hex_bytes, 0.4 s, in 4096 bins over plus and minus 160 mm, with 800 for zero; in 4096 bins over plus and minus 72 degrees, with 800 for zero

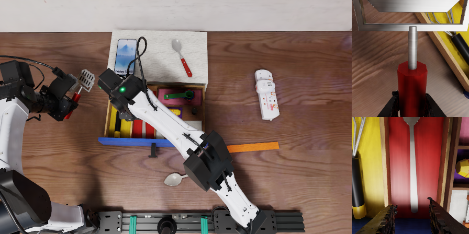R -116 754 272, -1 99 17, 100 1 3, 30. L -331 713 289, 25 91 34, 81 -1 -58, 20. Camera 866, 1 95 32, 100 -1 0

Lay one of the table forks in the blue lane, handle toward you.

6E783CA6A7E770C809AEA8018028057FB7FD7FAFFF
